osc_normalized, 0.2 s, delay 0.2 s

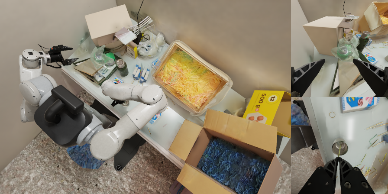R 205 -57 105, -2 -21 -98, 99 -12 1, 3. L 252 406 232, 75 -31 -58, -37 -93 0, 82. Camera 153 -295 1231, 16 12 -98, 60 -80 0

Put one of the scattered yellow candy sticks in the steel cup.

[-0.009, 0.006, -0.045, 0.002, 0.005, -0.002, 0.98, 0.000, 0.000, 0.000, 0.000, 0.000, 0.000, -1.00]
